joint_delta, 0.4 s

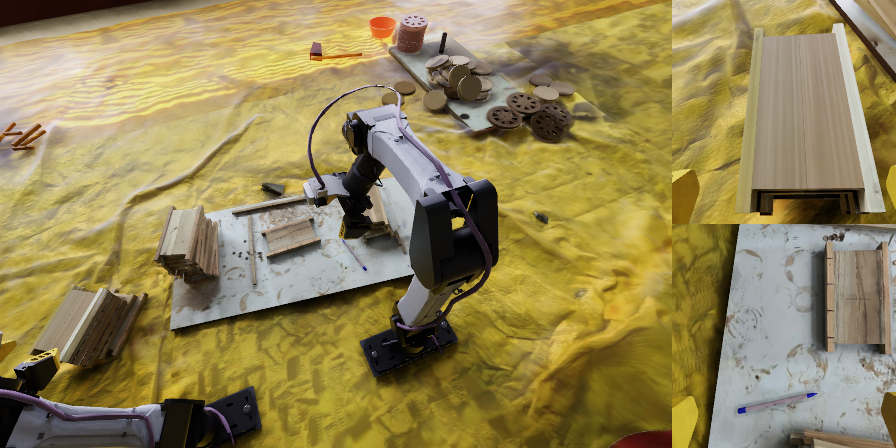R joints -2 89 80 -82 -30 -92, 266 -157 180, 0 50 -87, 100 0 0, 94. L joints 71 115 84 -76 54 109, 233 492 118, 71 -42 -56, -50 -86 1, 93. Camera -114 -28 740, 53 -18 -83, -36 -93 -3

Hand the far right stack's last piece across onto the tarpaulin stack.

R500500500500500500501 L528493566380480545501
